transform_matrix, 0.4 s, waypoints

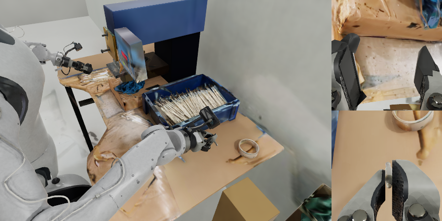R 598 -342 182, 92 7 -39, -2 -98 -21, 5. L 318 403 159, 84 -31 -44, -6 -87 49, 41. Camera 212 -709 751, 35 67 -66, 88 -47 0
right matrix: 0.398 -0.018 0.917 0.598 -0.198 -0.978 0.067 -0.342 0.896 -0.209 -0.393 0.182; gripper: 0.005
left matrix: 0.536 -0.059 0.842 0.318 0.386 -0.870 -0.307 0.403 0.751 0.490 -0.444 0.159; gripper: 0.041

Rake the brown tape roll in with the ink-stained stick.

right matrix: 0.399 -0.068 0.914 0.625 -0.154 -0.988 -0.006 -0.343 0.904 -0.138 -0.405 0.181; gripper: 0.000
left matrix: 0.517 -0.029 0.855 0.320 0.372 -0.893 -0.255 0.428 0.771 0.449 -0.451 0.161; gripper: 0.042
